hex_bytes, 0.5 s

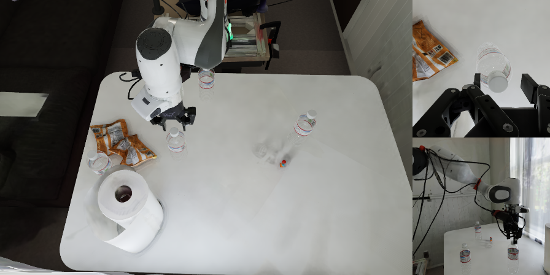R -101 717 401, 0 100 1, 100 0 0, 57. Camera 924, 0 89 45, 100 0 0

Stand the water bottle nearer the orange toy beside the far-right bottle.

7FE7FF82080180A802790
